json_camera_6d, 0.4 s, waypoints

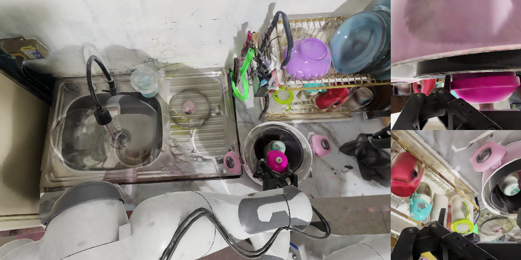R 510 -14 700, -34 2 94, -63 74 -24, 87. L 283 107 832, 29 -62 73, -93 -37 5, 78. Camera 1101, 0 -31 -95
{"right": {"position": [0.510, -0.014, 0.700], "rotation": [0.701, 0.672, 0.240, -0.628, 0.741, -0.238], "gripper": 0.087}, "left": {"position": [0.283, 0.107, 0.832], "rotation": [-0.238, 0.694, 0.679, -0.927, -0.370, 0.053], "gripper": 0.078}}

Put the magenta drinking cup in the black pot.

{"right": {"position": [0.510, -0.013, 0.700], "rotation": [0.702, 0.671, 0.239, -0.627, 0.741, -0.239], "gripper": 0.048}, "left": {"position": [0.283, 0.107, 0.832], "rotation": [-0.238, 0.694, 0.680, -0.927, -0.370, 0.053], "gripper": 0.088}}
